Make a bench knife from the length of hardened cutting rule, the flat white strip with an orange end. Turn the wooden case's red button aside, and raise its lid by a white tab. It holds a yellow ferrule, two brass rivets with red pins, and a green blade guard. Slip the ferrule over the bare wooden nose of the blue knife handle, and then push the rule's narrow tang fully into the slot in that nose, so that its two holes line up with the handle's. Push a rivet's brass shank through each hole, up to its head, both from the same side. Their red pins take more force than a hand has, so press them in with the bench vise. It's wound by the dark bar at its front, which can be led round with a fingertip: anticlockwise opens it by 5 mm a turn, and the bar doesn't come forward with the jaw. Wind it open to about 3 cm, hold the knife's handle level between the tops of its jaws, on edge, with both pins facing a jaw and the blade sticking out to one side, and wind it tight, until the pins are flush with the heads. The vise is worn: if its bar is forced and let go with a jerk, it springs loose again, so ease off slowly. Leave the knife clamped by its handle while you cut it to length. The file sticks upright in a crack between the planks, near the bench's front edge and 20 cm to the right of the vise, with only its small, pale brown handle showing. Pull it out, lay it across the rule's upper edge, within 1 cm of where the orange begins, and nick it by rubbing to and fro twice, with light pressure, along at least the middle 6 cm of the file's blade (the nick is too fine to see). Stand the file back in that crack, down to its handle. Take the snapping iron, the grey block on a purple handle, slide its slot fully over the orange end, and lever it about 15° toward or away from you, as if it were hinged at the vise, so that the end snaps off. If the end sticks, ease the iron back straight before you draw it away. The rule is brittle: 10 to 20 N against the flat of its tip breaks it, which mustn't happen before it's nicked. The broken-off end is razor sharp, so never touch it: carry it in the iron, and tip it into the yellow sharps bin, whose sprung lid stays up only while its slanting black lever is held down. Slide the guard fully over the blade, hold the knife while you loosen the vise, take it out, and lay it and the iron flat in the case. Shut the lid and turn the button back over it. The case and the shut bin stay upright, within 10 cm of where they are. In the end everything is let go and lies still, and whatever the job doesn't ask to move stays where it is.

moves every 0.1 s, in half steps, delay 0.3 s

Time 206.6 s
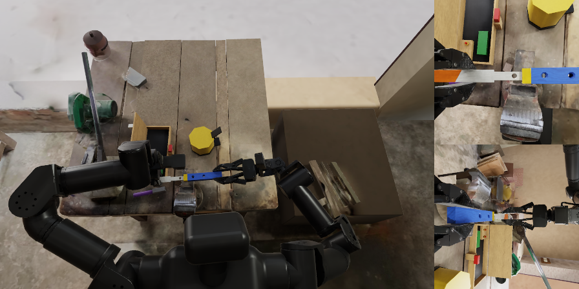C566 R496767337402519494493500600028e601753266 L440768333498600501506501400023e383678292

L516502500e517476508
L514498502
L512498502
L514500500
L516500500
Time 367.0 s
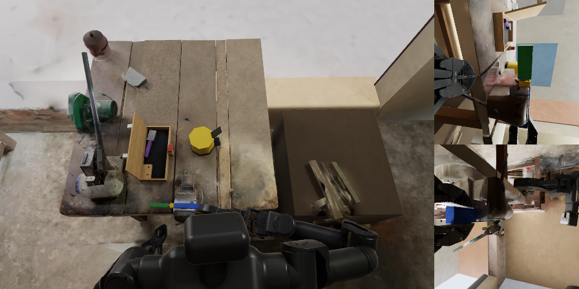C566 R481777306404501528500400502028e616738261 L444805293542509590591492459000e391738204

L508502515
L507498519
L508500515
L506500515
L504502515
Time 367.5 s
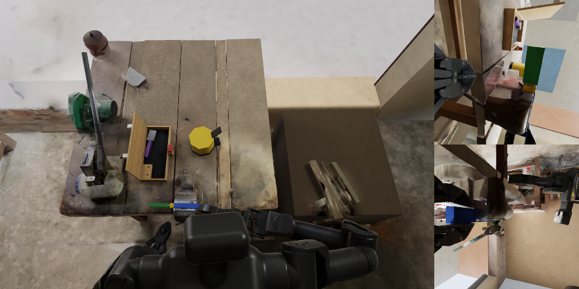C566 R481777306404501528500400502028e616738261 L447807297541512590590483461000e390739206

L506500515
L505500509
L501498504
hold
hold
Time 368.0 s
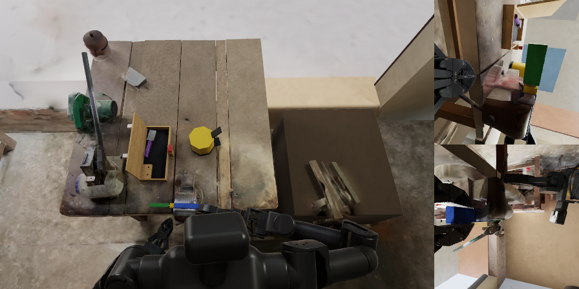C566 R481777306404501528500400502028e616738261 L449807300542512590590483461000e391740207

hold
L510512501498502500500
L520522501496504497500
L524526501496506497500
L526526502496506497500
L526524502496506497500
L528522500498506498500
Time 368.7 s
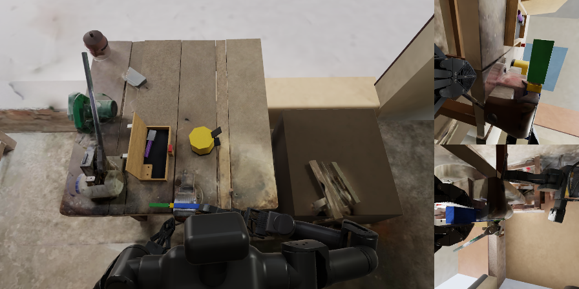C566 R481777306404501528500400502028e616738261 L451809301544513589589481459000e392742207

L531520498499506496500
L533518498497506495500
L534516499499506494500
L536512499501504492500
L549506497502504488500
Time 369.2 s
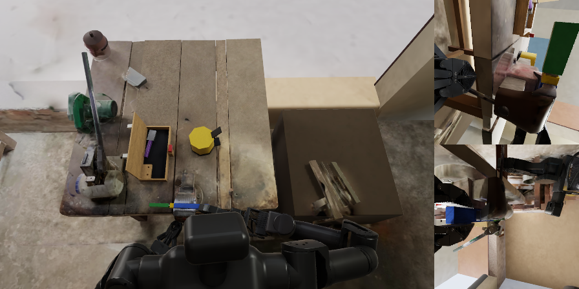C566 R481777306404501528500400502028e616738261 L459815300549513586586477454000e395747209

L561500494504506484500
L569490495509504481500
L571480499511500479500
L569468499515498482500
L563462500516496484500
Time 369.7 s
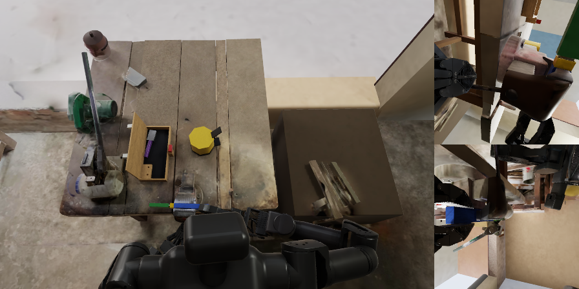C566 R481777306404501528500400502028e616738261 L471816299554506584581470450000e403754209

L557454498520496489500
L551448495521494493500
L519472482511496495500
L491500475
L482512471
